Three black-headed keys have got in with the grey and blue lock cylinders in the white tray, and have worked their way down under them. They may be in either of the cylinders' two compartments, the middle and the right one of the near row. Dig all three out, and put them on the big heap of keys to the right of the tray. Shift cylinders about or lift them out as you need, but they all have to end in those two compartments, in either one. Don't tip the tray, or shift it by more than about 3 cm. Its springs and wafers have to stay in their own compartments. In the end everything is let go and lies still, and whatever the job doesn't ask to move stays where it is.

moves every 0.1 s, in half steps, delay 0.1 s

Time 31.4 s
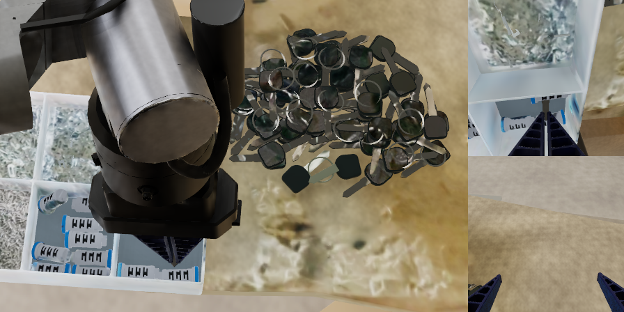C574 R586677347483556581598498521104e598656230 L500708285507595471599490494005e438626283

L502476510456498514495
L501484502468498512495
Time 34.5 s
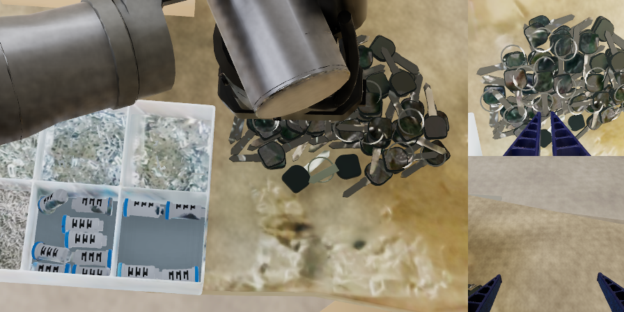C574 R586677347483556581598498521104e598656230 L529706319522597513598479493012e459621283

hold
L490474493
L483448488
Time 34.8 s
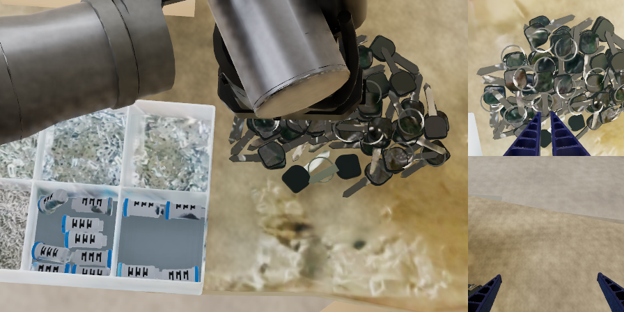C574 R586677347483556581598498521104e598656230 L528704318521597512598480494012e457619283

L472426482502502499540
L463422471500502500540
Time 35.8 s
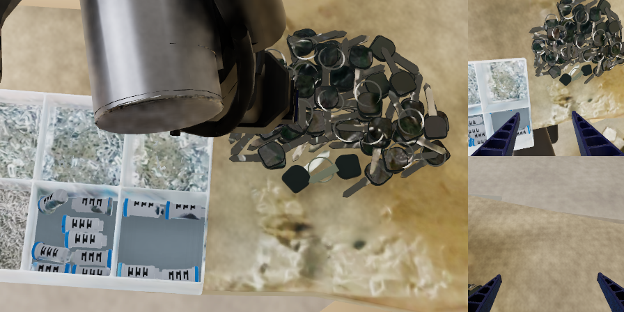C574 R586677347483556581598498521104e598656230 L511679308521597513598480492058e434607285

hold
hold
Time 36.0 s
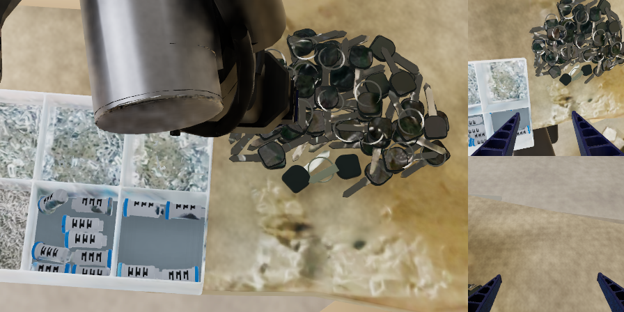C574 R586677347483556581598498521104e598656230 L511679308521597513598480492058e434607285

hold
hold
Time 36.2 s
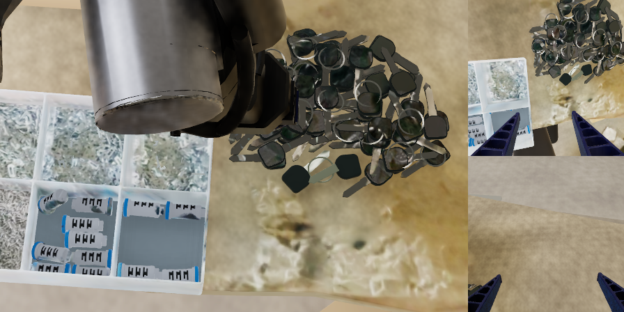C574 R586677347483556581598498521104e598656230 L511679308521597513598480492058e434607285

hold
hold
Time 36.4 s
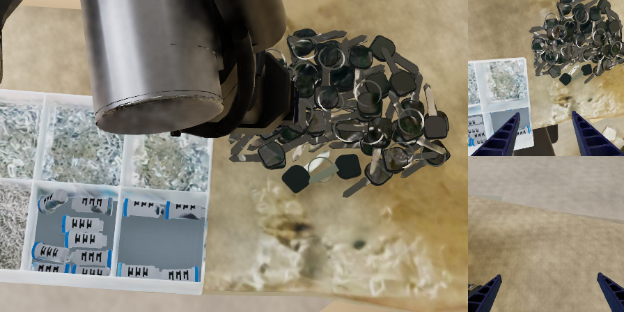C574 R586677347483556581598498521104e598656230 L511679308521597513598480492058e434607285

hold
hold
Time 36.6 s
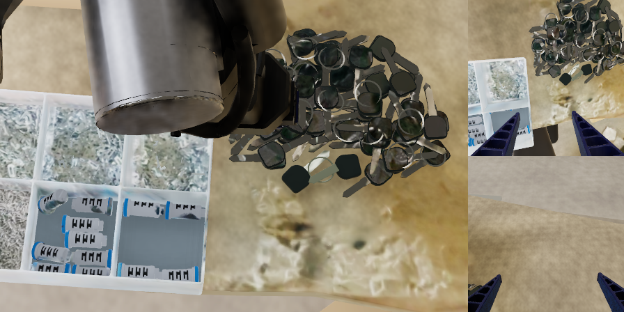C574 R586677347483556581598498521104e598656230 L511679308521597513598480492058e434607285

hold
hold
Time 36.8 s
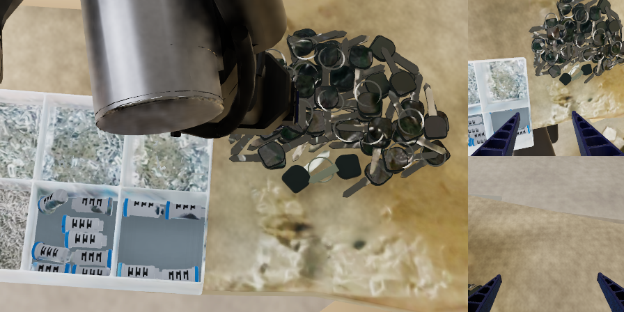C574 R586677347483556581598498521104e598656230 L511679308521597513598480492058e434607285

done
